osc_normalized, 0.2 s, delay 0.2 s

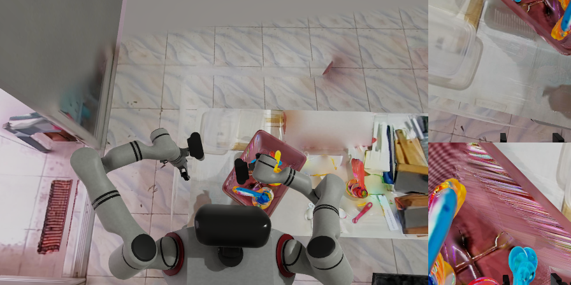R 342 -148 75, 25 -9 -96, 96 18 23, 57. L 295 164 157, -3 -11 -99, -98 -21 5, 62. Camera 58 39 1249, 31 1 -95, 2 -100 0

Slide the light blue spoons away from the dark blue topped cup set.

[0.020, 0.020, -0.152, 0.000, 0.000, 0.000, -0.84, 0.000, 0.000, 0.000, 0.000, 0.000, 0.000, -0.99]
